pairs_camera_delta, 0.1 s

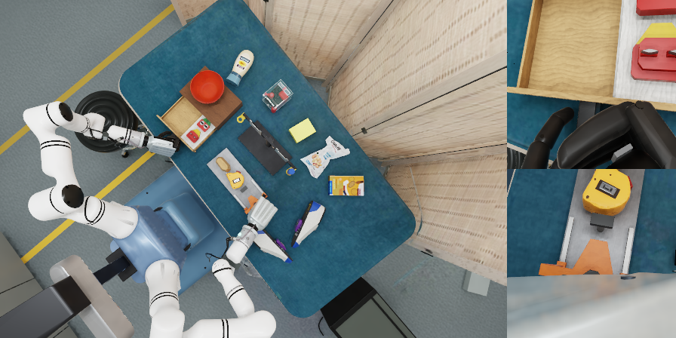R 12 147 1122, -36 -26 90, 63 -78 3, 43, tips -31 73 137, -36 130 136, -29 80 72, -46 83 66, -64 89 60. L -348 -141 1205, 12 -44 89, 77 60 20, 37, tips 35 75 135, 39 127 134, 32 81 71, 49 85 65, 65 90 57. Camera 1235, -1 -4 -100

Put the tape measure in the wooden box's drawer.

R: position x=+6 y=+16 z=-23 rotation rx=-2.1 ry=+2.5 rz=-0.1 grip=+45 thumb thumb_x=-1 thumb_y=-12 thumb_z=+2 index index_x=+0 index_y=+13 index_z=+1 | L: position x=+7 y=+1 z=-37 rotation rx=-1.1 ry=-0.6 rz=-2.1 grip=+10 thumb thumb_x=+0 thumb_y=-1 thumb_z=+0 index index_x=+0 index_y=+1 index_z=+0
